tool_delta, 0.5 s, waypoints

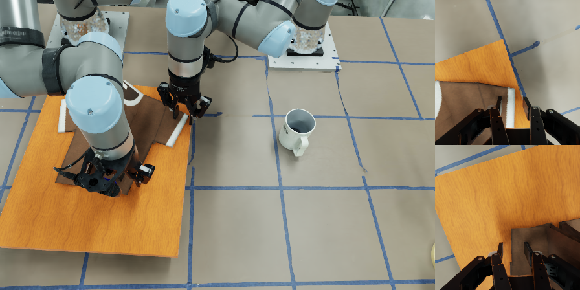R -160 699 297, 0 100 1, -96 0 29, 43. L -44 703 479, -4 99 -11, 93 0 -36, 43. Camera 799, 6 87 49, 100 -7 0

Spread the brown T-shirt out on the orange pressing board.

R500500497501501500457 L500500500500500500457
